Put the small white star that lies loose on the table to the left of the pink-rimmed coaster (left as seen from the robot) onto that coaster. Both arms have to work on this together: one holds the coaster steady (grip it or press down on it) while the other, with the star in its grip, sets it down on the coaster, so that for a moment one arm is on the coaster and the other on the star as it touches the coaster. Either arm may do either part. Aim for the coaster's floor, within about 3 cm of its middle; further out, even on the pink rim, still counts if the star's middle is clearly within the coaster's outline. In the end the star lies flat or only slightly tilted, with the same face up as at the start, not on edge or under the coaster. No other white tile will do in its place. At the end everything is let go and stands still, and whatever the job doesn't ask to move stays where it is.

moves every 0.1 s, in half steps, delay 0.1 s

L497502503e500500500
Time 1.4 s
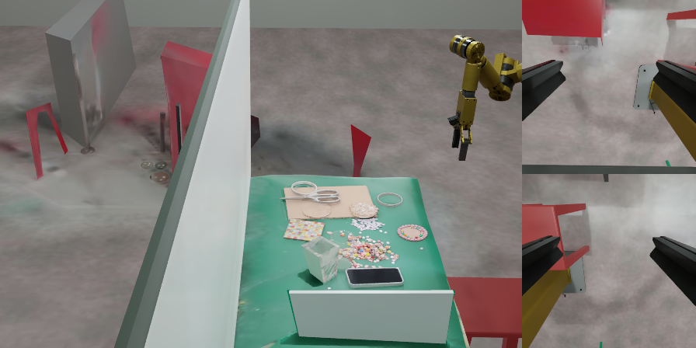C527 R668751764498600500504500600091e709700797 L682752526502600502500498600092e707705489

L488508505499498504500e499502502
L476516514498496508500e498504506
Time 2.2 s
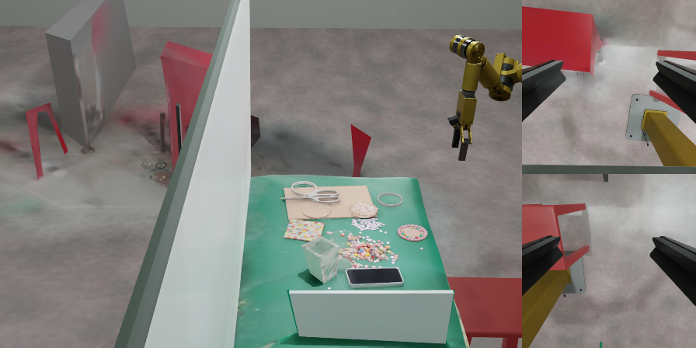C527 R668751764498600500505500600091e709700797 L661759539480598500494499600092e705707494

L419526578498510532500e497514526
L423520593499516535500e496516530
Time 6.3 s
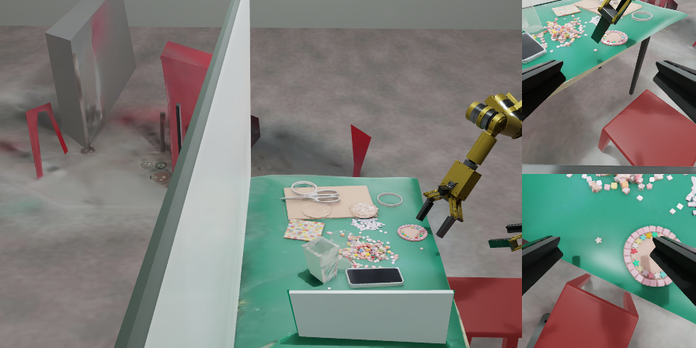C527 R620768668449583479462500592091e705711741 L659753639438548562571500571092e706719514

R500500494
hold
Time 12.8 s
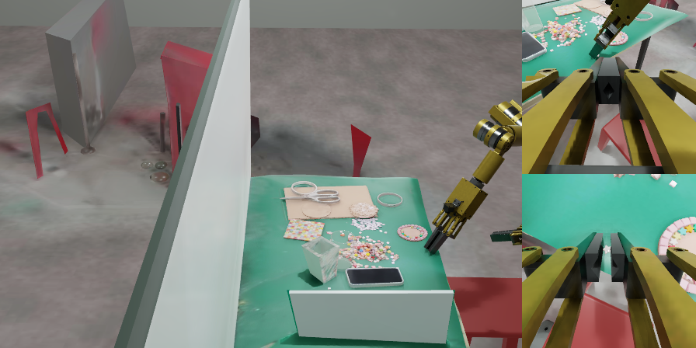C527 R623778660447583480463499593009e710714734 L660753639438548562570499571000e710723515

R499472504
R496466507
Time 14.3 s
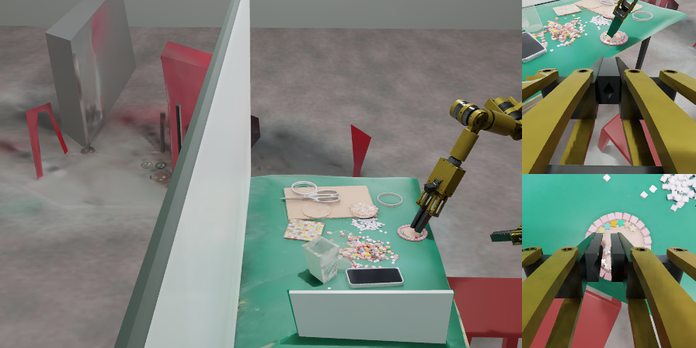C527 R616774684458590485462498593009e705711739 L660753639438548562570499571000e710723515

R498500508
hold
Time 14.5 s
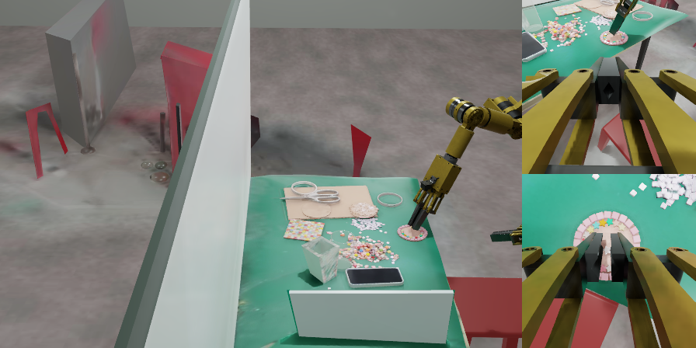C527 R615774686459590485463499593009e705711740 L660753639438548562570499571000e710723515

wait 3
L497502503e498498499
L490510514e495498509
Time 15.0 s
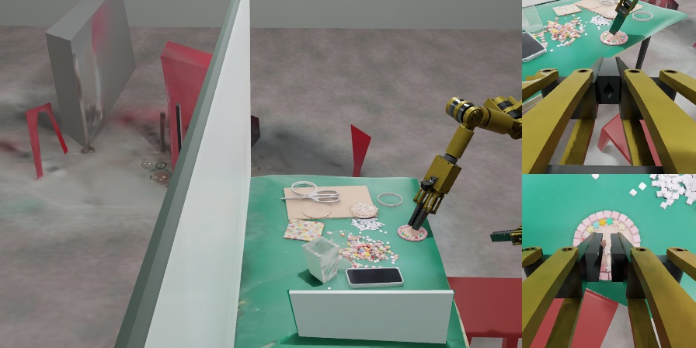C527 R615774686459590485463499593009e704711740 L660753639438548562570499571000e710723515

L481520526498502499500e495500519
L473530540496504501500e492500531
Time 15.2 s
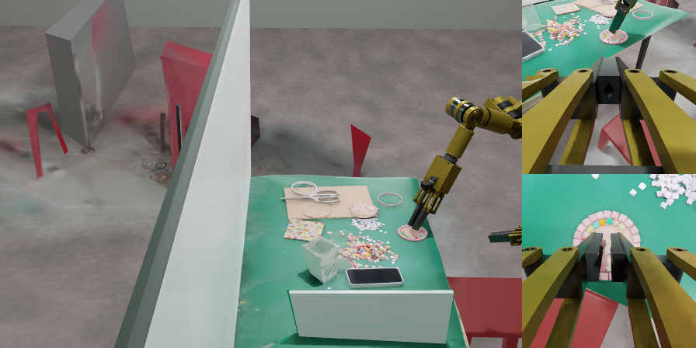C527 R615774686459590485463499593009e704711740 L659755641438549562570500571000e710724516

L464536550e489498543
L456540557496502499500e487498550
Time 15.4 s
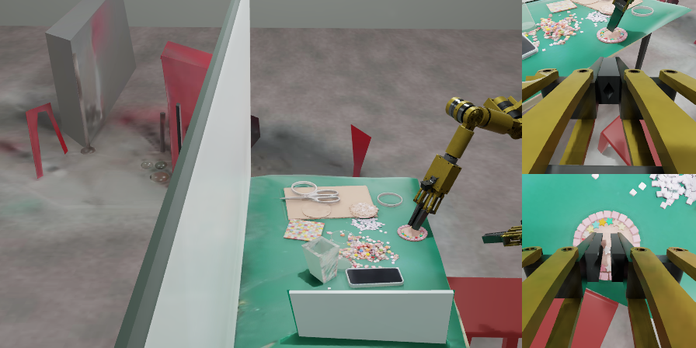C527 R615774686459590485463499593009e704711740 L655759645439549562571501570000e709724520

L450542561e486496558
L445538566498500499500e487494565
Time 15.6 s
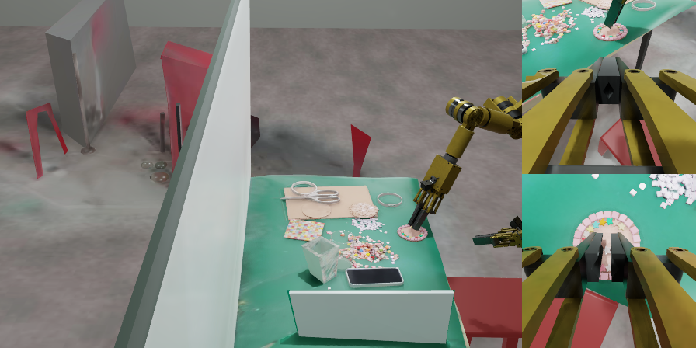C527 R615774686459590485463499593009e704711740 L650764651440551561572501569000e708723525

L442538563e488492567
L438532560498500499500e490488568
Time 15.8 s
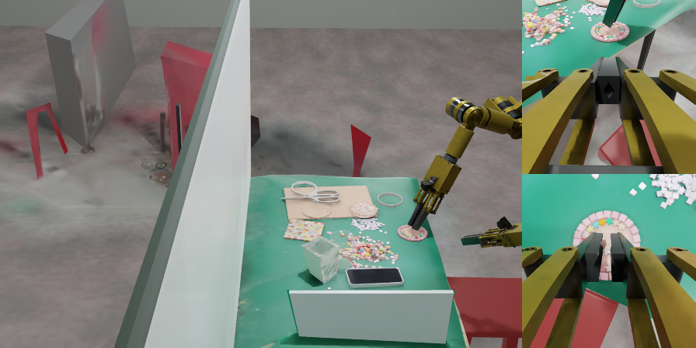C527 R615774686459590485463499593009e704711740 L644768658440551561572502569000e707723532

L437526556e492486568
L437520556499498498500e494484569
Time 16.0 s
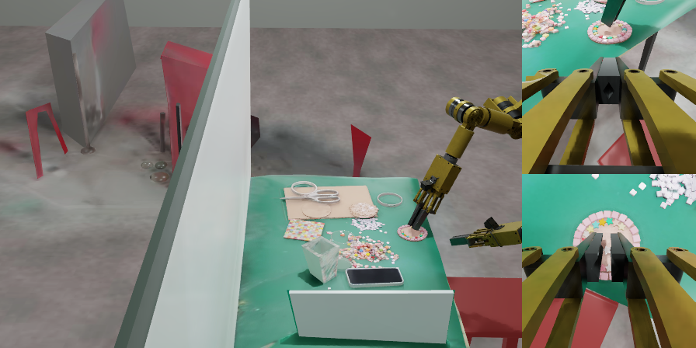C527 R615774686459590485463499593009e704711740 L638772664440552561572502569000e706721538

L440514548e496482567
L444504545502498499500e497482559
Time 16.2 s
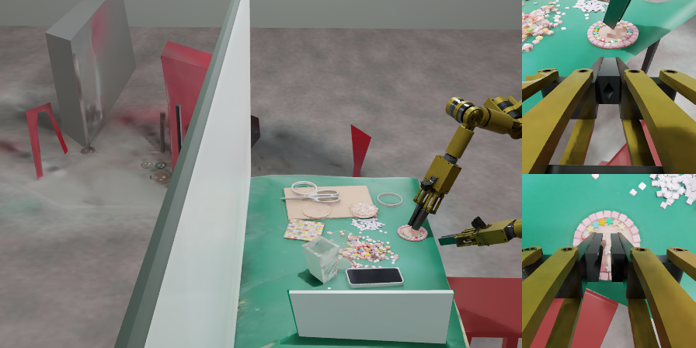C527 R615774686459590485463499593009e704711740 L631775669440553560572501570000e705720545

L449500536e499482551
L457496528502498501500e500484546
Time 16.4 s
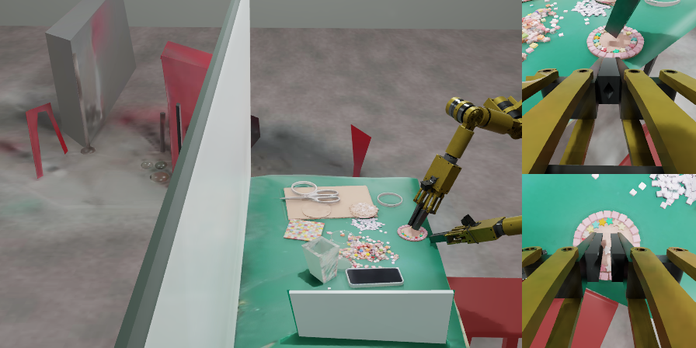C527 R615774686459590485463499593009e704711740 L626776673440553560571501570000e705718551

L467494522e501486535
L475496516502498501500e501488527
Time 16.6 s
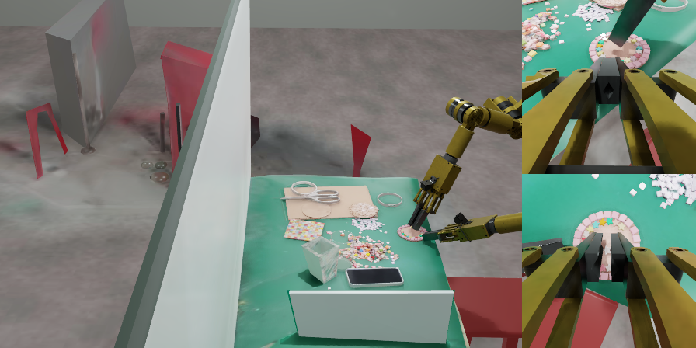C527 R615774686459590485463499593009e704711740 L621776675440553560571500571000e705716555

L487496511e502494517
L495498505e500498508
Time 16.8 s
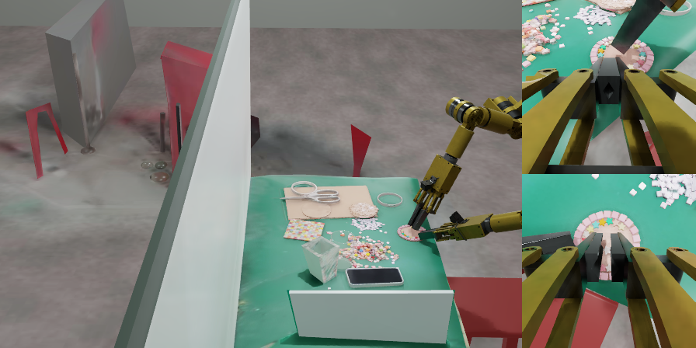C527 R615774686459590485463499593009e704711740 L619776677440553560570499571000e705715558

hold
hold
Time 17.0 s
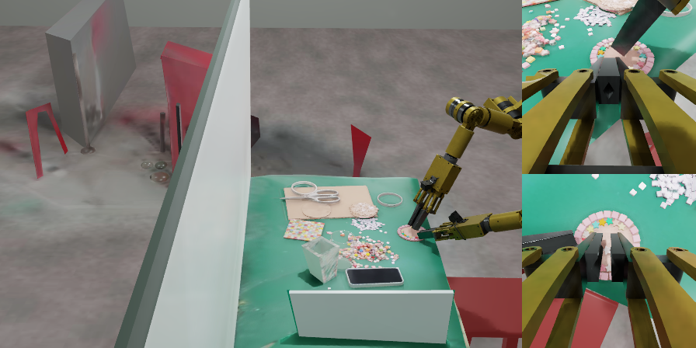C527 R615774686459590485463499593009e704711740 L619775677439552560570499571000e705715558

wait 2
R498502499
R496502499
hold
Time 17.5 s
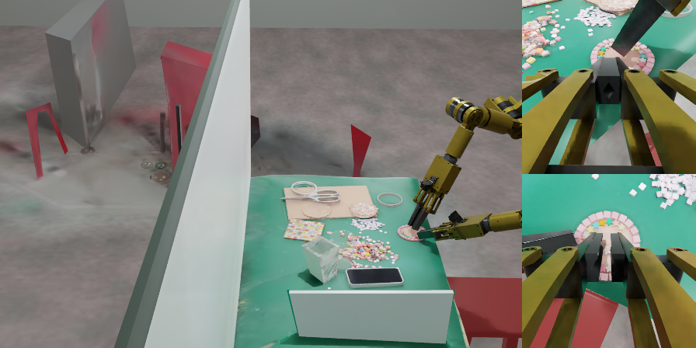C527 R615774686459590485463499593009e704711740 L619775677439552560570499571000e705715558

R498502499 L499502502
R496504499
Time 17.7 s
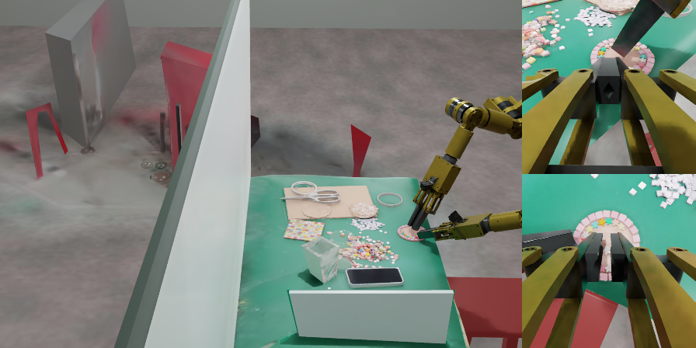C527 R615774686459590485463499593009e704711740 L619775677439552560570499571000e705715559

R498504499
R498502499
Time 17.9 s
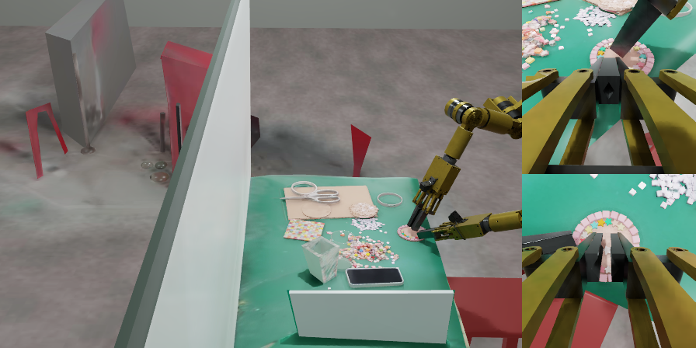C527 R615775686459590485463499593009e704711740 L619775677439552560570499571000e705715559

R496502501 L499502502
hold
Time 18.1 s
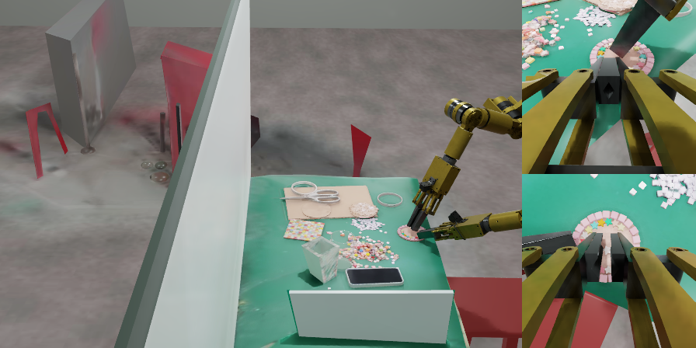C527 R615775686459590485463499593009e704711740 L619775677439552560570499571000e705715559

R496502499 L500502500
R496502499 L500502500
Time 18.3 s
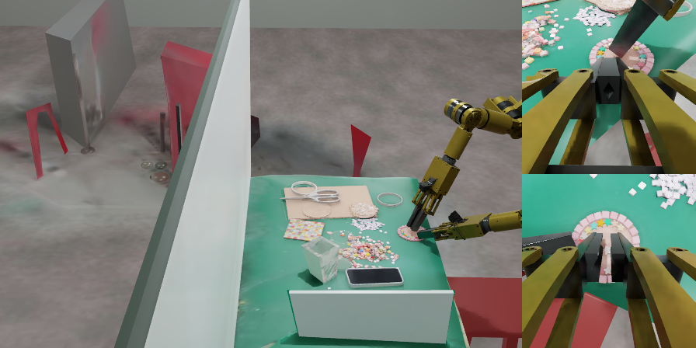C527 R614775686459590485463499593009e704710740 L619776677439552560570500571000e706715559

hold
R496502499 L500504500
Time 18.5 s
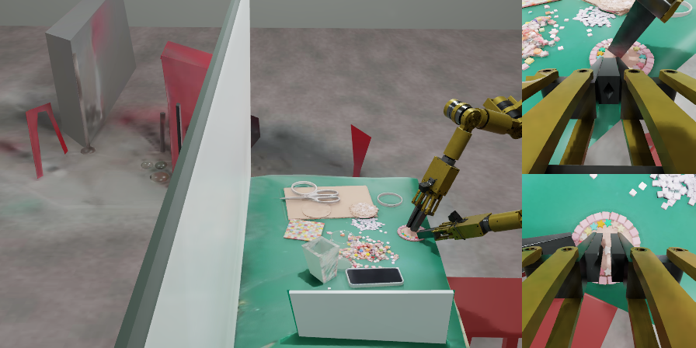C527 R614775686459590485463499593009e704710740 L619775677439552560570500571000e706715559

R496504499
hold
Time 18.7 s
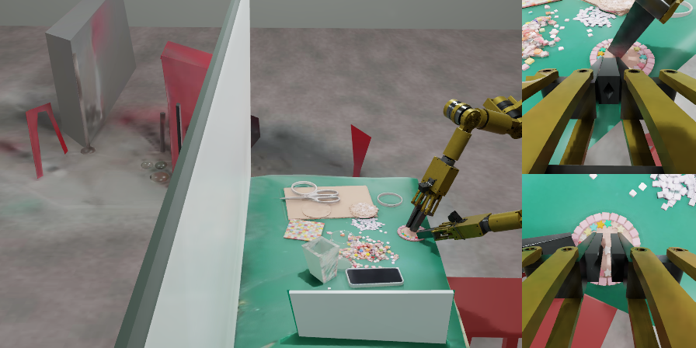C527 R614775686459590485463499593009e704710739 L618775677439552560570500571000e706715559

R498502501 L500504500
R496502501 L500504500
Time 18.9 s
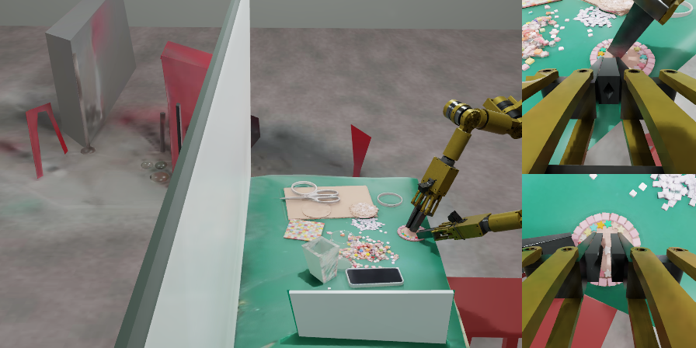C527 R614776686459590485463499593009e704710739 L618775677439552560570500571000e706715559

R496502501 Le494492500
R496502499 L500504500e494492500
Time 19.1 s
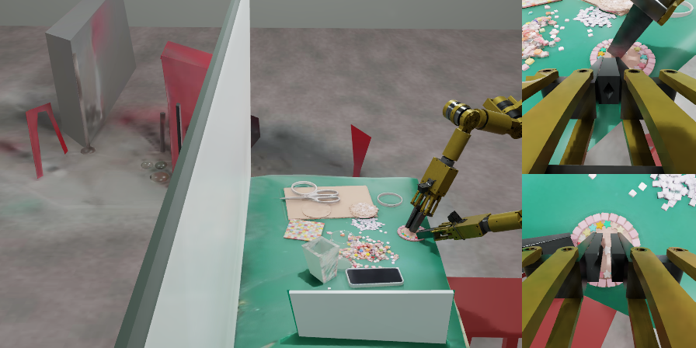C527 R613776686459590485463499593009e704710739 L619776678439552560570499571000e706715559

R496502499 L496504499
hold
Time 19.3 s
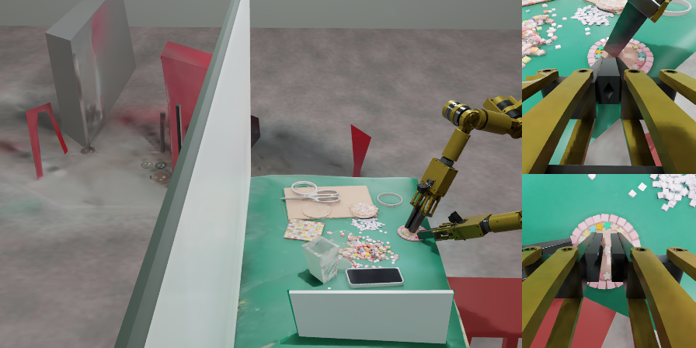C527 R613776686459590485463499593009e704710739 L619776678439552560570500571000e705714559

L501504498
L501504498
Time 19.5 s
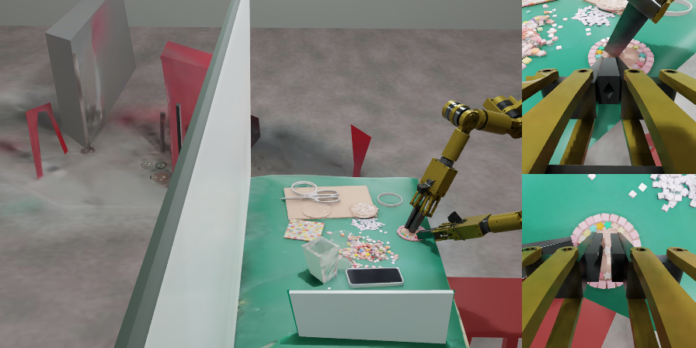C527 R613776686459590485463499593009e704710739 L619776678439552560570500571000e705714560

L500506500
L500506500
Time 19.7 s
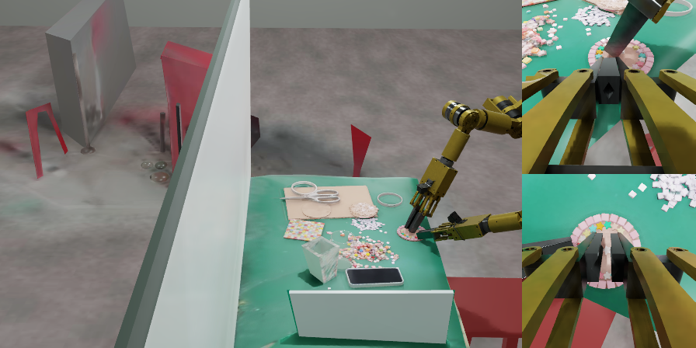C527 R613776686459590485463499593009e704710739 L618776678439552560570500571000e705714560

L501506498
L501506498
